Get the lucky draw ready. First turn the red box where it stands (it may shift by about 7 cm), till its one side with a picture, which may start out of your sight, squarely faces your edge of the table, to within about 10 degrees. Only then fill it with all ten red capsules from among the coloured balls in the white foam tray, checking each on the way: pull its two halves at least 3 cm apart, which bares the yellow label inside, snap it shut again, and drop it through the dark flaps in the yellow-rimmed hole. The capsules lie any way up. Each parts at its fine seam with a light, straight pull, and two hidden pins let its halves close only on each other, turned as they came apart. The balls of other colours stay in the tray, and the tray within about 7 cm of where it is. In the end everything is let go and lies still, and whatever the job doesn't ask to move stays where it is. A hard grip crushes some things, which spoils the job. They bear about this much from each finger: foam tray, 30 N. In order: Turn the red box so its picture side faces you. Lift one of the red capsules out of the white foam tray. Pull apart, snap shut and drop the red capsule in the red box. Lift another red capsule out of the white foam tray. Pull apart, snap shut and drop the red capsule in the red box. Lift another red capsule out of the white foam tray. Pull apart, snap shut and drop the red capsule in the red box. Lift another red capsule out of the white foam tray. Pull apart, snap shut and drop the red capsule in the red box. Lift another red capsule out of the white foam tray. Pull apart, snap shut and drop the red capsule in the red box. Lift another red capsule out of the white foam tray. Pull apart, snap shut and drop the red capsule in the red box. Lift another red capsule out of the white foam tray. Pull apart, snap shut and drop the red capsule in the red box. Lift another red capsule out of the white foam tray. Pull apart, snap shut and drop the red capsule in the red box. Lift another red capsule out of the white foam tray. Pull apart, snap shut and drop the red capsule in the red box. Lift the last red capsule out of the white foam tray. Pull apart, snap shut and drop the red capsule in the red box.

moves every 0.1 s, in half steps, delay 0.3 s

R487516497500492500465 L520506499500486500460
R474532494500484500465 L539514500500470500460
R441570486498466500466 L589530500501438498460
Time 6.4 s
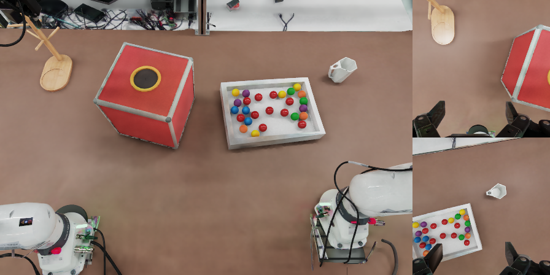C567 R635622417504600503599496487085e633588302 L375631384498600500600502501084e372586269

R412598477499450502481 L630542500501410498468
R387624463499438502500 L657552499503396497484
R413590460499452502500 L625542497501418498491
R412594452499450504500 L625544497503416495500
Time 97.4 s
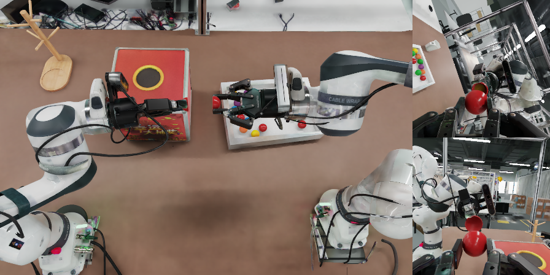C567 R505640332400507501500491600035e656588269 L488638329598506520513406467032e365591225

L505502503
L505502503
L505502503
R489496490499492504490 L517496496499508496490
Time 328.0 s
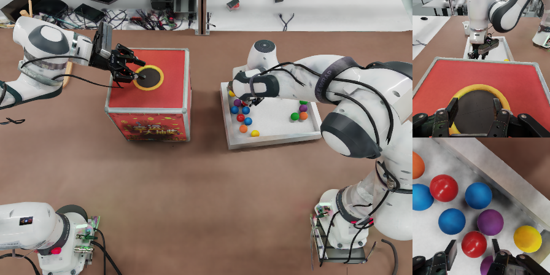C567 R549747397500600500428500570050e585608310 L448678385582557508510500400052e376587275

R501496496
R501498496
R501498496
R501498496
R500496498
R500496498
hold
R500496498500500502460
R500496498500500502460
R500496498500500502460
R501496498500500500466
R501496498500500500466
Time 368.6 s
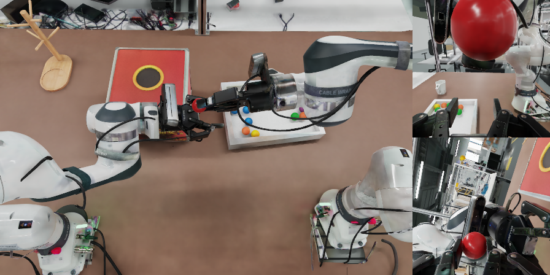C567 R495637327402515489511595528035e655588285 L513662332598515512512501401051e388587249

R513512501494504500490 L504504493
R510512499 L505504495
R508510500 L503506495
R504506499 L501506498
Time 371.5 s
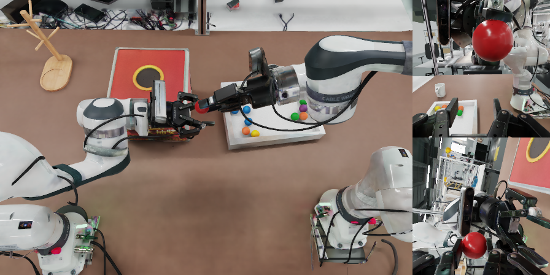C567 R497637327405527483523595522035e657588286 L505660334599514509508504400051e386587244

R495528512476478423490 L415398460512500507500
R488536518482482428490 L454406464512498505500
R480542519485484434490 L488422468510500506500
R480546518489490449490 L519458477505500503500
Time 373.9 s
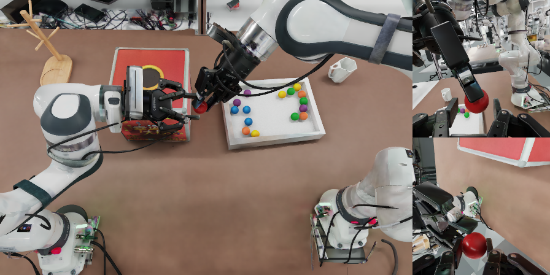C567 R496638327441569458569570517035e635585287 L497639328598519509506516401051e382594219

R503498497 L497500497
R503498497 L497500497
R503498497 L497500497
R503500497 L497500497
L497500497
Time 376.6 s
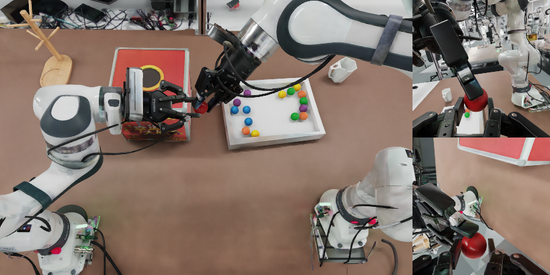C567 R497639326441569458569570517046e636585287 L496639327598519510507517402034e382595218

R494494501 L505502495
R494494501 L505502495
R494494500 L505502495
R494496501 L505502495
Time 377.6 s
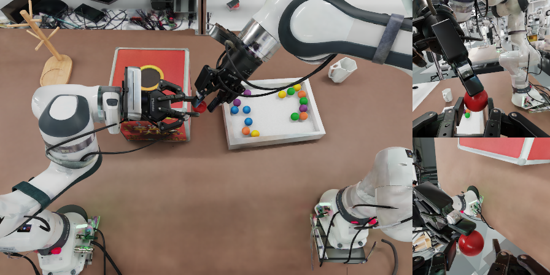C567 R497638326440567457568571516052e637585287 L496639327598519510507516402034e382595218

R560496508507522560500
R564514494507526568500
R563528482508528572500
R549536473509526568500
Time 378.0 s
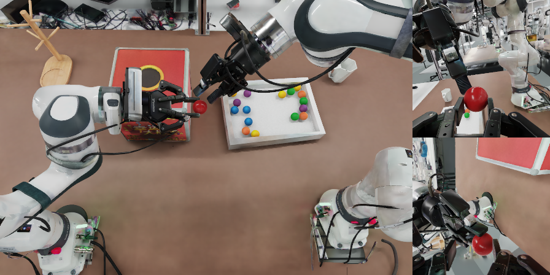C567 R498632331426555462555583513052e644586286 L496639327598519509506516402034e382595218

R539538474508520548500
R525536475507516544500
R514524484506514532500
R505524488508518541500
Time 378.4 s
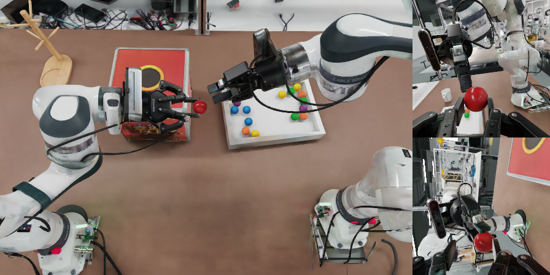C567 R503632331406523474521597511052e660589286 L496639327598519509506516402034e382595218

R501528487508520549500
R494526485508518548500e471490509
R485534489507516537500e451482508
R471532491506510517500
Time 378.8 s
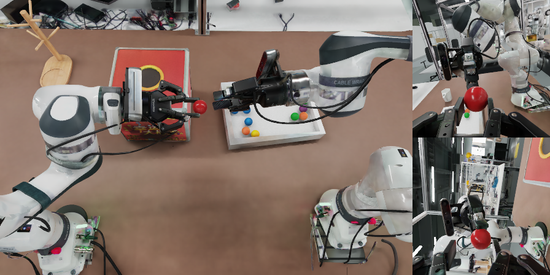C567 R504634329401500483498599511052e665591290 L496639327598519509506516402034e382595218

R457526492505506505500
R455522493505502497500
R459518494505500495500
R468518496504500493500
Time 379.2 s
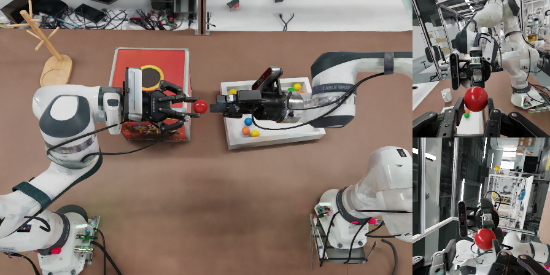C567 R503635328403478491477596513052e662591292 L496639327598519509506517402034e382595218

R477520498504500493500
R481522497504500493500
R484522496504500493500
R484522496504500493500
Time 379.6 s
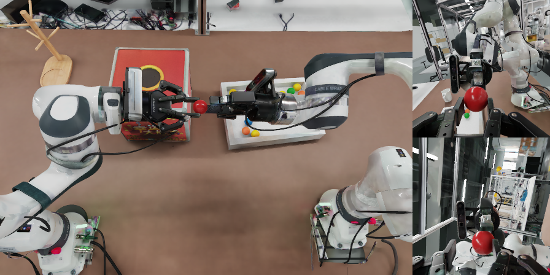C567 R500634327403477491476596514052e658589293 L496639327598519509506517402034e382595218

R484522496504500493500
R486520495502500493500
R489516497502500493500
R491510498
R496504501
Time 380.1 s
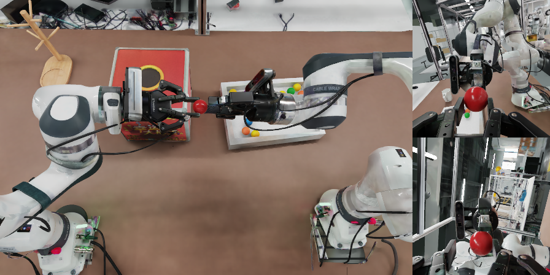C567 R499636327403478491477596515052e656589293 L496639327598519510506517402034e382595218

hold
R505498503
R504498501
R506496500
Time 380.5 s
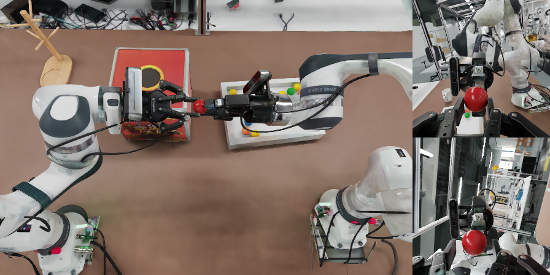C567 R497638326402481490479597516052e654588292 L496639327598519510506517402034e382595218

R506496500
R506496499
R506496499
R506496499
R506496499
R506496499499500502460
R506496499499500502460
R506496499499500502460
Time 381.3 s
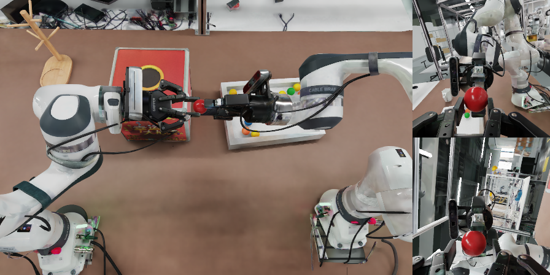C567 R497638327402481491480597516052e654588292 L496639327598519510506516402034e382595218

R506496499500500502464
R506498499500500502466
R506498499500500502466
R506498499500500502467
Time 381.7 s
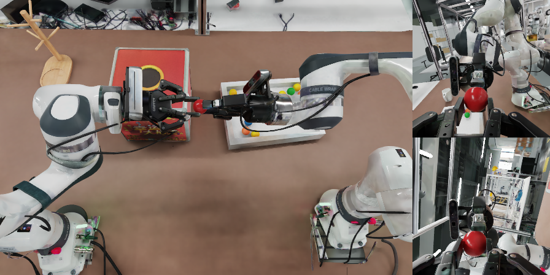C567 R497637327402481491480597516034e654588292 L496639327598519510506516402034e382595218

R504500499
R504500499
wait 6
L496502501
L496502501
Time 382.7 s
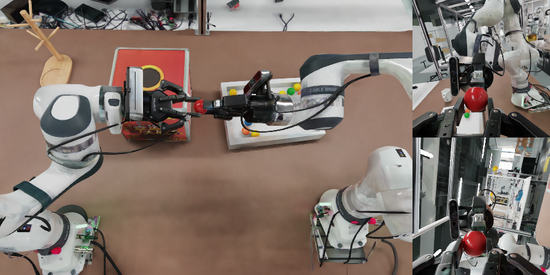C567 R498637327402480491479597516034e655588292 L497639327598519509506517402034e382595218

R509500504500504498490 L490500502500496502490
R516502506499508496490 L485500506501494504490
R521504511499510494490 L479500507501490506490
R526508514500512492490 L471500509500488508490
R528506513499512490490 L469498508500486508490
R522506507499510490490 L469492500502486508490
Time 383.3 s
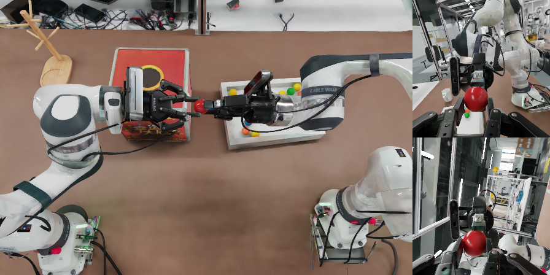C567 R498638327402480492479597516034e655589292 L497639327598519510507517402034e382595218

R517508504499508490490 L472488495503488505490
R511510503499506490490 L473488490503490505490
R509512504502506491490 L474488486503494503490
R508514506502504491490 L474488488503494503490
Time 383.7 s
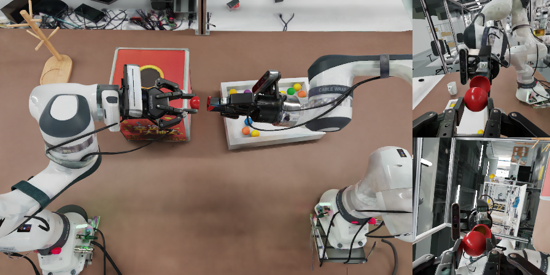C567 R502638330402482498482597516034e661590291 L494640331596523515512516402034e382595217

R506514507502504493490 L475488490
R506512507500504494490 L475488490
R503510503500502494490 L481488488
R500508502500502494490 L484488486
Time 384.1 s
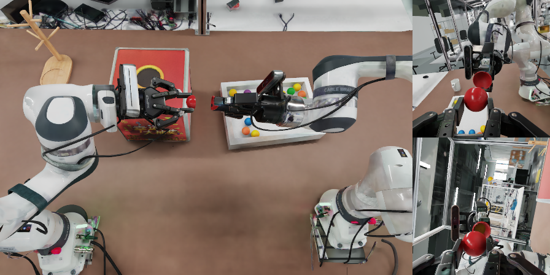C567 R505639330401483500484597516034e663591291 L491640332595525518514517402034e382596215

R498506500500502494490 L489488482
R496506499500502494490 L491488482
R496506499500502494490 L491486482
R494506500500500494490 L491486482
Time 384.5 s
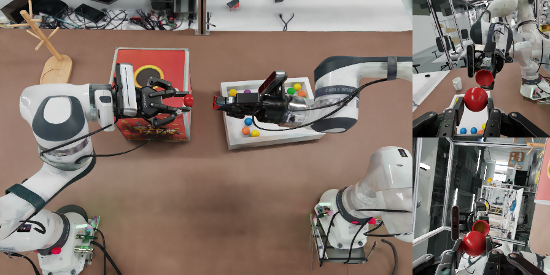C567 R506639331401484501484597516034e664591290 L490640332595526519515517403034e382597214

R494504500 L492488484
R494500501 L494492485
R495498503 L497496486
R495496505 L500500492
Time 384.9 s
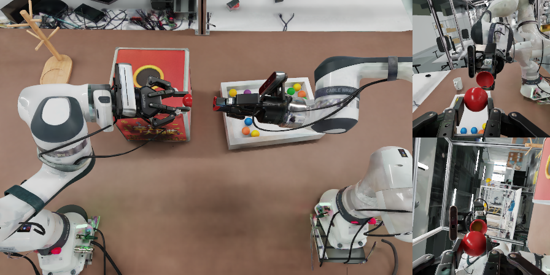C567 R506640331401485501486598517034e664591290 L489640332595526520516517403034e382598213

R495496505 L503500495
R497498503 L504502501
R496500501 L505500503
L505502503
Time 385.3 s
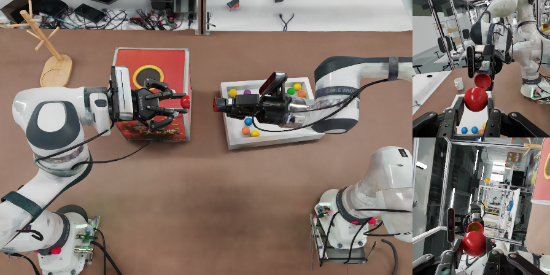C567 R506640331401486501487598517034e664591290 L488639330594526521516518403034e381600210

R498502500 L505502503
R498504499 L505502503
R498504499 L503502505
R498504499 L503502505
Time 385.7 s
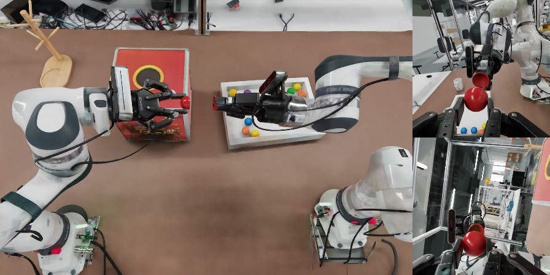C567 R506640331401486502487598517034e664591290 L488639330595525520516518403034e381600210

R498504499 L503502505
R498504499 L503502505
R498504499 L503500503
R498504499 L503498503
R498504499 L503496503
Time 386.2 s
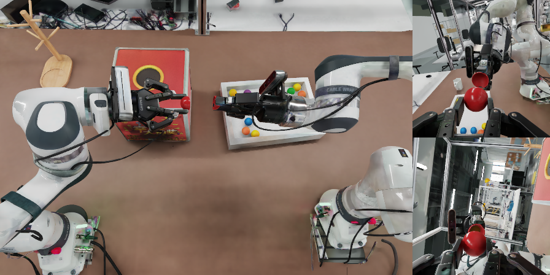C567 R506640331401486502486598516034e664591290 L488639330595525520516518403034e381600210

R487496489503492503490 L517494494501508496490
R476490477502486508490 L529492484502514491490
R464484474501482512490 L539494484501518487490
R455486476501482512490 L542496487501516487490
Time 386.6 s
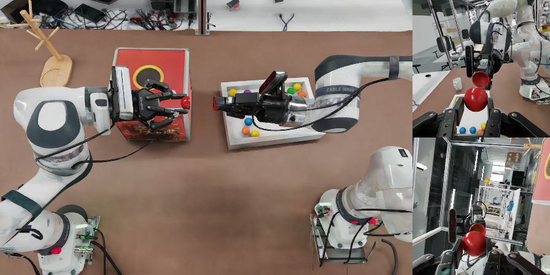C567 R506640331401486501487598516034e664591290 L488639330595525519515517403034e381599211

R460492488500486508490 L536496497499510488490
R466498496501492504490 L530496503500504492490
R476498502 L522496505500502494490
R484496504 L517494502
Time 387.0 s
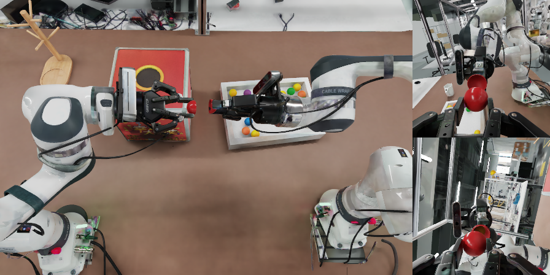C567 R503637327402482493481597516034e661590290 L493639327597522511507517402034e381597214

R491496504 L512496499
R495496503 L510496499
R497496503 L508496498
R497496503 L508496498
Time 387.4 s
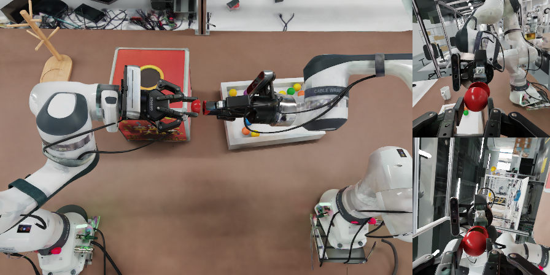C567 R499637326402482491481597516034e657589291 L495639327597521508505516401034e381594218

R497498503 L508498498
R497500503 L504500499
R497500503
L497502505
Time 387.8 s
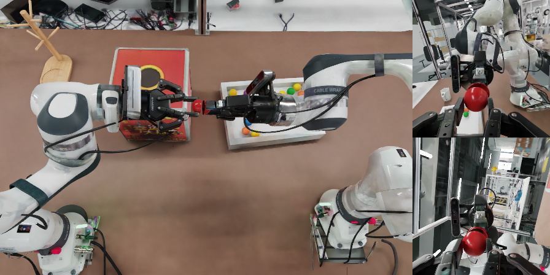C567 R499637326402481491480597516034e657589292 L496638327598520508505516401034e381594219

L497502505
L497502505
L497502503
hold
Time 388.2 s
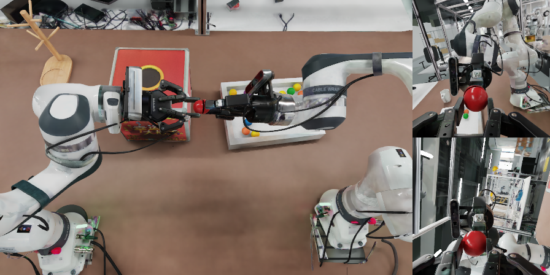C567 R499637327402480491479597515034e656589292 L497638327598519508505516401034e381594219

hold
L500500500
R500500498
R493498496 L507500496
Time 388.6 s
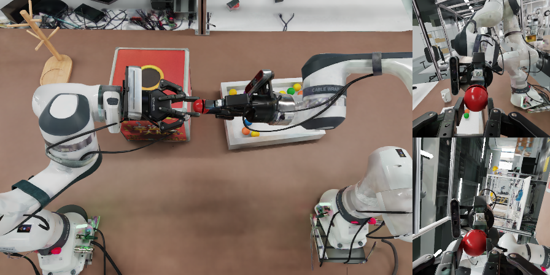C567 R499637327402480491479597515034e656589292 L496639327598519509506516401034e382594219

R487494491500498502490 L513500495
R483492490 L519500493502502500490
R480490486 L520498491
R480488485 L520498491
R480488486 L518498491
R483490490 L513500495
R483490490 L515500494
